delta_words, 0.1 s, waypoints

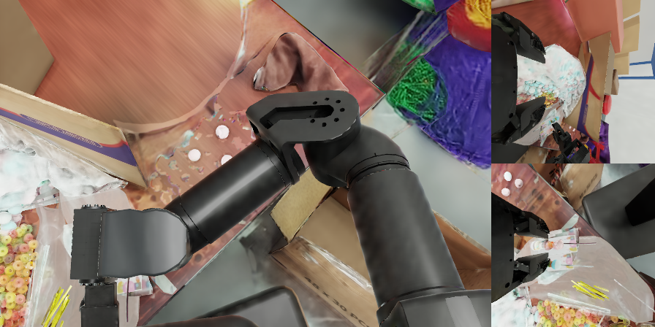R -149 829 104, -1 99 11, -100 0 -4, 38. L -498 594 -55, 4 58 81, 100 0 -5, 82. Camera 863, 8 95 31, 100 -9 0

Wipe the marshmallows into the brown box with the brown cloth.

R right 4 up 30 away 1 tipaway 0 open 2
